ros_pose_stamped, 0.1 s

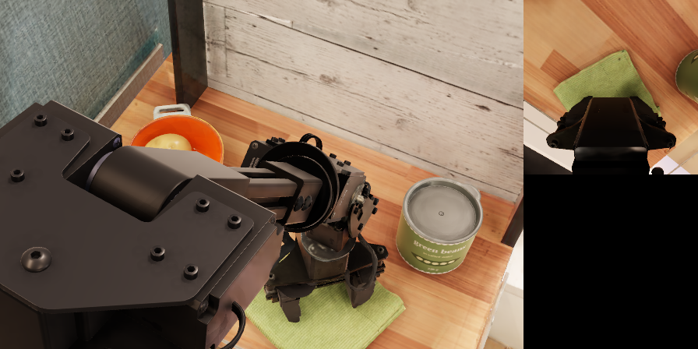R 259 -21 22, 4 0 -100, 67 -74 3, 43. Camera -21 -115 595, 52 28 -81, 47 -88 0
pose: {position: {x: 0.2590, y: -0.0211, z: 0.0216}, orientation: {x: 0.933, y: 0.359, z: 0.017, w: 0.009}}
gripper: {position: 0.0430}

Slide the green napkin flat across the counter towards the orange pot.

pose: {position: {x: 0.2735, y: 0.0105, z: 0.0179}, orientation: {x: 0.932, y: 0.362, z: 0.009, w: 0.003}}
gripper: {position: 0.0441}
